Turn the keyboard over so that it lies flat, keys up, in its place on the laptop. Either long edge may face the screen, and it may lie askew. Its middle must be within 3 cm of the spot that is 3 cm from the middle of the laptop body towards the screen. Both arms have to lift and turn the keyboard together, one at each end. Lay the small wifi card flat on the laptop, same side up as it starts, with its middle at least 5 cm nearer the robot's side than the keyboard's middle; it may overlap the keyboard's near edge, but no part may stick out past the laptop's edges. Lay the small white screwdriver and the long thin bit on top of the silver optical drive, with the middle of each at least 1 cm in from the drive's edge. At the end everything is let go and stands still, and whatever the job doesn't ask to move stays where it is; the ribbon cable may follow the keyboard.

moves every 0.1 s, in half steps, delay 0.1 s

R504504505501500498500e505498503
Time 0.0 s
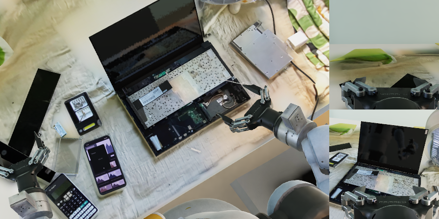C572 R538764343439555557567497574104e610728214 L395772320462530588591498541104e468762176

R519518516503500490500e515494514
R539538532508500479500e533486526
R560554549511500469500e548478542
R574564564515498462500e560470556
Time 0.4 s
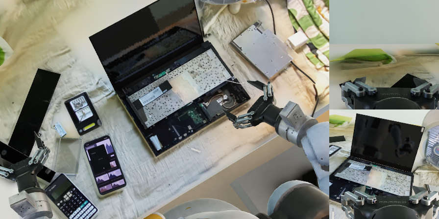C572 R544769349446559560566486574104e615726218 L395772320462530588591498541104e468762176

R587566578522494455500e565462570
R594562589526490448500e569452584
R592552597530486444500e570444598
R582538606536480442500e565436612
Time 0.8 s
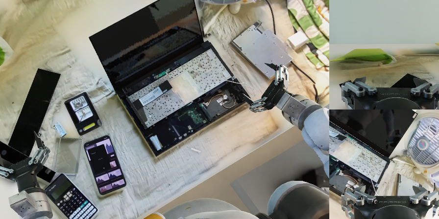C572 R561780367464562569551451571104e628718234 L395772320462530588591498541104e468762176

R567524608540470442500e556428623
R544510607542462443500e544422632
R518502601543454446500e528420639
R488496588544444449500e511418645
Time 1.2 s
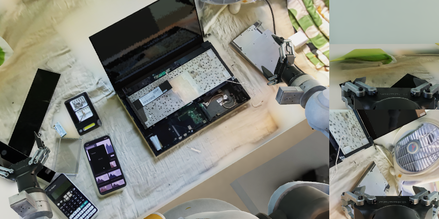C572 R571780391469551580507417555104e638703260 L395772320462530588591498541104e468762176

R466496570540438451500e495418645
R446502549535432456500e477420644
R433506528529428462500e461424639
R433516507521428464500e448430629
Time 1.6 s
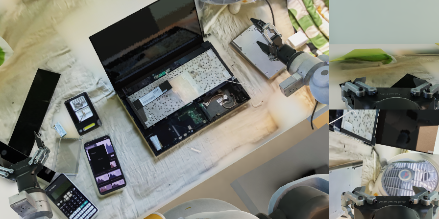C572 R559777404445540573460410519104e636687290 L395772320462530588591498541104e468762176

R438522492515430467500e438438619
R448526479509434473500e432446606
R459526471503440474500e427454594
R472522472501446475500e430460577
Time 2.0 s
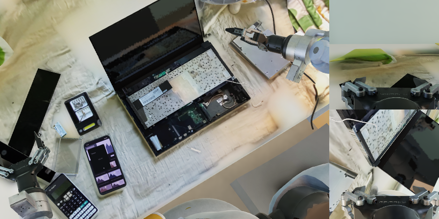C572 R544781400423548542441421484104e624675314 L395772320462530588591498541104e468762176

R477514480499454481500e436470562
R488514481498466483500e447480548
R497514485498476487500e460484532
R498504492499486495500e476492518
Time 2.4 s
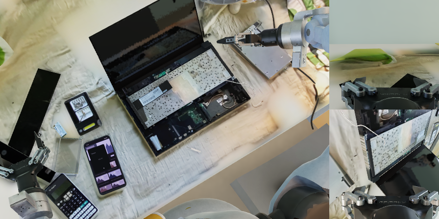C572 R539784394421559517439428466104e612669326 L395772320462530588591498541104e468762176

R503504499500494496500e491498508
R505504499
hold
hold
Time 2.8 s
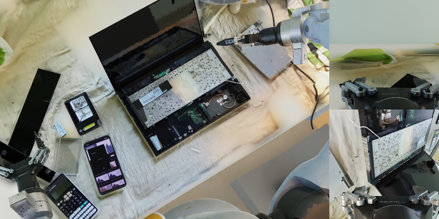C572 R539784394421560513439430463104e609668328 L395772320462530588591498541104e468761175

hold
R497506501500500500488 L512502503501512510500
R497514501500500500488 L525504505502524520500
R496518500500500500479 L529516503501528522494e426474448
R497518501500500500485 L530518504501530522494e425474454
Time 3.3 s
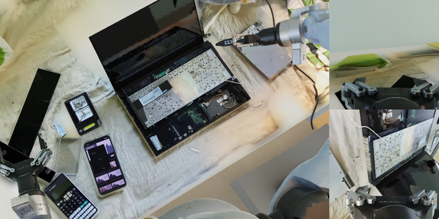C572 R539786394422561513439430463092e608669329 L398771321469524592595506530103e463760171

R496518500499500502479 L539520504500530523493
R497518501500500500486 L547522507500528523500
R497520501500500500479 L552522507501528522495
R496518502500500500485 L549520508501530522500
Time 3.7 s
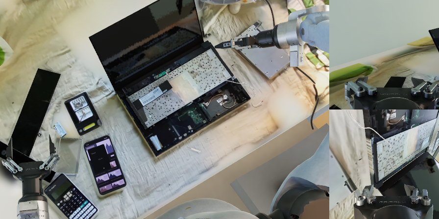C572 R538790394422561513439430463068e605670331 L406773322486518597597522510096e451755165

R498520499500498500479 L546516508501530522495
R496518500502498501485 L543514509501528522500
R497518498500500500488 L543514509503528523494
R497516498500500500494 L541512510503528523500
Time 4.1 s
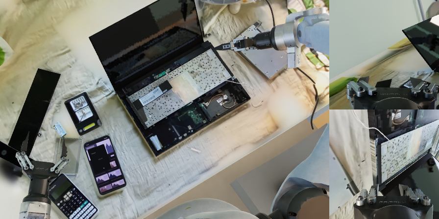C572 R537793394421560513440430462045e602673333 L416775324504515599592538490090e443753164

R497514498 L539514509500528523495
R497514498 L539512509502530524500
R495512497 L536510509503530523495
R493510496 L534512508503528523500
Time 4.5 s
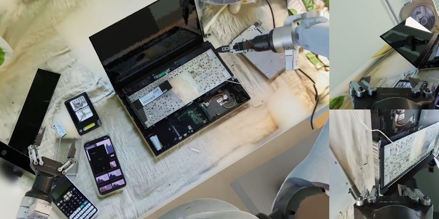C572 R537796394421561513440430462041e601674335 L425777326523515596580553472085e435751167

R491506495 L533512507503528523494
R490502494 L533512507503528523500
R486502492 L530510508503528523495
R483500493 L530510508503530523500
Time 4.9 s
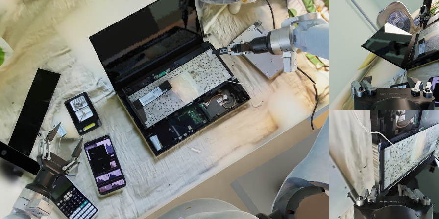C572 R536797393422561513439430462041e600675335 L433779327540518590563566459079e428750173

R481500489 L528510507502530524495
R479500488 L525508508502528524500
R477498484 L525506508503528523494
R473498482 L525508508503528523500
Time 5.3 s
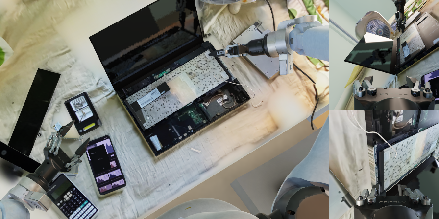C572 R533798391422561513439430462041e600674335 L439781328555524580540576449073e421749180

R472498481 L522508506505528524494
R474498480 L522508506505528524500e456478544
R474498480 L521508508503528523495e452474546
R473498479 L520508505502530524500
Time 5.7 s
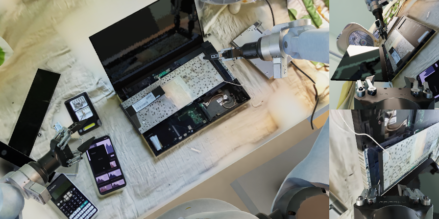C572 R528798388422561513439430462041e600673335 L445783329565532568516582446067e413746189

R474498480 L520508505502530524495
R473498479 L518504508503528523500
R473498479 L513510501504530525495e383362573
R473498479 L514514499503532527500e403356587
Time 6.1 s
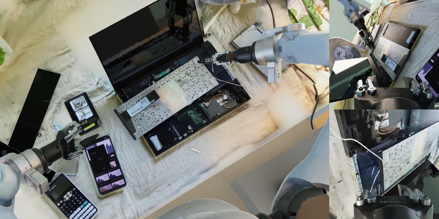C572 R524798385422561513439430462041e600673335 L449783331572541556492585448062e399733200

R476498481 L509518496500532528494
R479496485 L507514500500530528500
R481496489 L505514499502530529494
R481496489 L509508501504530525500
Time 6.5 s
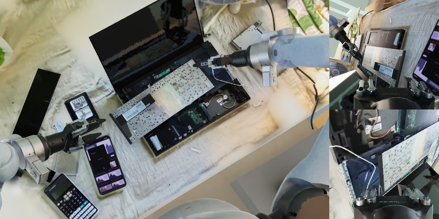C572 R521798382422561513439430462041e600672335 L453785331574553540466582454056e386707218

R495494497 L504508500504522525494e498418568
R508492502498498503500 L502510501507516525500e501448538
R517494491494492503500 L513508501512496519492
R522500483489488503500 L519508504515480514494
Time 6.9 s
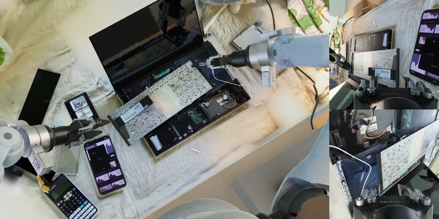C572 R520796381420560511441428462041e600672335 L454787332568564535447576463049e385694229

R515502486492492502500 L519508488509488505500
R511502493496496500506 L523510488505494503493
R507502488496496500506 L516512500507492504494
R506500490496496500500 L519512495505492503500
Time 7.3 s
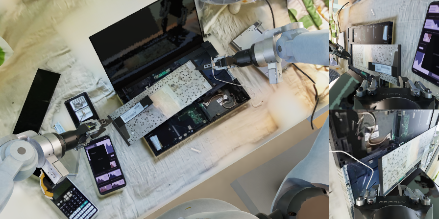C572 R523796379419559503444426463044e599673335 L456789333560565546446576464041e383694224

R505500491496496502500 L516512496503494502500
R507500492496496502500 L515510495503494502500
R507504492496496500500 L514510496503494502500
R504502493 L515512495503494502500
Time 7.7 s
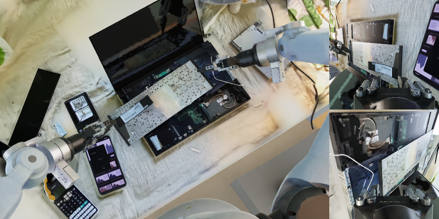C572 R524796377419558499446424463046e599673336 L459790333556564552447576464039e383696222

R504502493497496501500 L509510496
R503500495 L506508494
L501504498
hold
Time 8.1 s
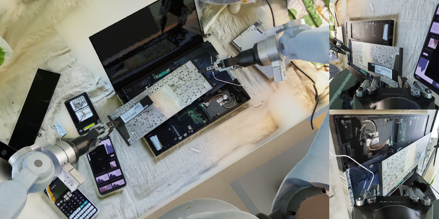C572 R524796376419558497447424463046e598673336 L460791333555564554447577464039e384697222

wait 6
L511508504
L518516508
L518516508
L511514509
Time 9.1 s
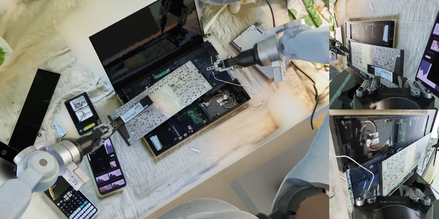C572 R524796376419558497447423463046e598673336 L463793334555564554447577464039e384698224

L509512508500498500500
L509512505
L505508503
L501508503
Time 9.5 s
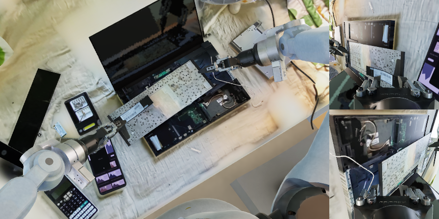C572 R524796376419558497447423463046e598673336 L465796335555564554447576463039e385700226

L499508502
L499510502
L499510502
L498510499
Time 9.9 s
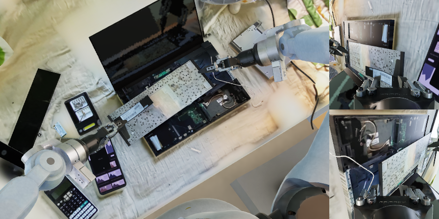C572 R524796376419558497447423463046e598673336 L465797335555564555447577463039e386701227

L498506496
L498506496
L498506496
L499504497
L498504499
L498504499
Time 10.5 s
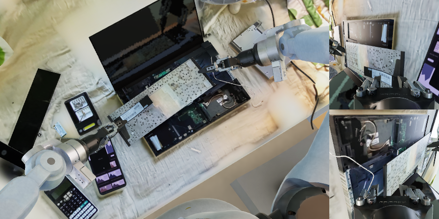C572 R524796376419558497447423463046e598673336 L465797335555563555447577463038e386701227

hold
hold
hold
hold
